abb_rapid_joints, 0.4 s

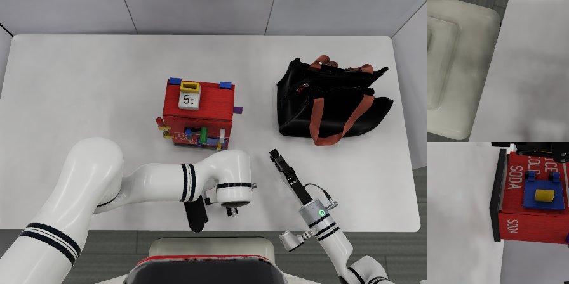R joints -3 107 -158 -36 39 -70 -95, 311 -169 80, 86 49 -13, 4 18 98, 37. L joints -78 -125 149 63 -64 -71 -194, 211 -45 30, -1 0 -100, 97 25 -1, 37. Camera 147 -11 866, 25 0 -97, -1 -100 0
T_ROB_R: MoveAbsJ [-3.0,106.9,-157.8,-36.1,39.1,-70.4,-95.4], vmax, fine, tool0;
T_ROB_R: g_MoveTo 37.0;
T_ROB_L: MoveAbsJ [-78.5,-124.8,149.0,62.9,-64.1,-70.9,-193.6], vmax, fine, tool0;
T_ROB_L: g_MoveTo 36.5;

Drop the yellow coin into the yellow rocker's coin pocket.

T_ROB_R: g_MoveTo 37.4;
T_ROB_L: MoveAbsJ [-80.4,-124.7,153.5,60.6,-67.8,-66.5,-193.5], vmax, fine, tool0;
T_ROB_L: g_MoveTo 37.3;
